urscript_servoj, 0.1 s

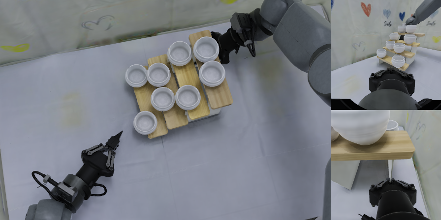R joints 14 64 -112 34 79 29 -60, 576 -166 25, -3 67 -75, 100 6 1, 2. L joints 78 -62 -16 -101 -9 5 25, 416 64 81, 66 -67 -34, -71 -70 1, 0. Camera 159 7 1227, 25 -6 -97, -22 -97 0
servoj([0.2433, 1.1085, -1.9540, 0.5922, 1.3824, 0.5134, -1.0503]) # right
rq_move(248) # right
servoj([1.3609, -1.0902, -0.2737, -1.7620, -0.1594, 0.0864, 0.4417]) # left
rq_move(255) # left

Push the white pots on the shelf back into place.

rq_move(255) # right
servoj([1.3463, -1.1140, -0.2506, -1.7655, -0.1396, 0.1061, 0.4239]) # left
